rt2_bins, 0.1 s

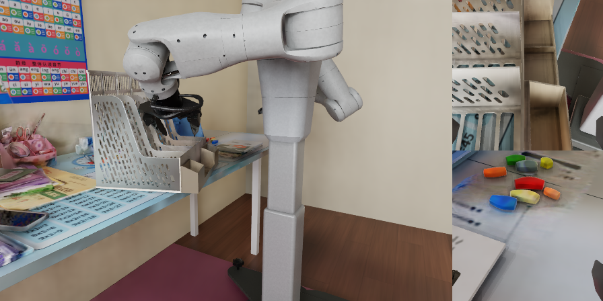R 262 -405 156, 76 31 -58, 39 -92 2, 82. L 152 359 173, 25 -63 -73, -93 -37 0, 82. Camera -359 982 306, 49 -84 -22, -86 -51 0

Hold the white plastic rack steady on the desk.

0 128 128 128 128 128 128 0 128 128 128 128 128 128 0
